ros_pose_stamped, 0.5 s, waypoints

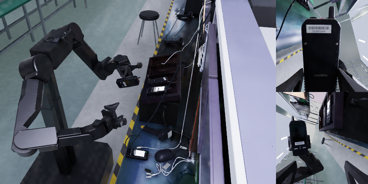R 520 -191 284, 33 94 -5, 28 -15 -95, 75. L 509 2 342, 26 -96 -9, -32 -17 93, 53. Base. Camera 802 -1119 1143, -15 78 -61, 98 19 0
right_pose: {position: {x: 0.5200, y: -0.1913, z: 0.2845}, orientation: {x: -0.726, y: 0.008, z: -0.223, w: 0.651}}
right_gripper: {position: 0.0746}
left_pose: {position: {x: 0.5089, y: 0.0020, z: 0.3421}, orientation: {x: 0.736, y: -0.038, z: 0.207, w: 0.644}}
left_gripper: {position: 0.0530}
base: {forward: 0.0000, left: 0.0000, turn_left: 0.000}

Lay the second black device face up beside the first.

right_pose: {position: {x: 0.5064, y: -0.1426, z: 0.3280}, orientation: {x: -0.670, y: 0.012, z: -0.244, w: 0.701}}
right_gripper: {position: 0.0765}
left_pose: {position: {x: 0.5003, y: -0.0269, z: 0.3392}, orientation: {x: 0.684, y: -0.050, z: 0.198, w: 0.700}}
left_gripper: {position: 0.0128}
base: {forward: 0.0000, left: -0.0001, turn_left: -0.004}
